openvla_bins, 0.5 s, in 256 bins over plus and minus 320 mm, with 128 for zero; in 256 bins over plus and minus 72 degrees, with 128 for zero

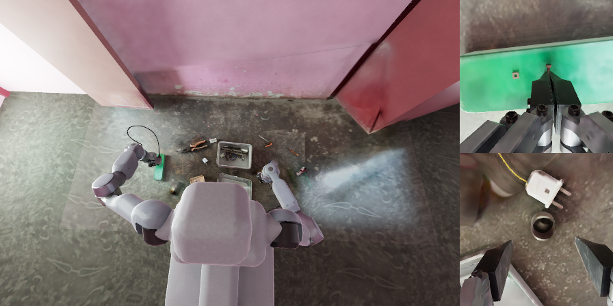R 232 193 1367, 0 30 95, 85 51 -16, 59. L -522 86 1430, 14 32 94, -10 95 -31, 2. Camera 1433, -1 -30 -95

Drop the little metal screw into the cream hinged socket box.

128 128 128 128 128 128 145 128 126 120 128 128 128 0
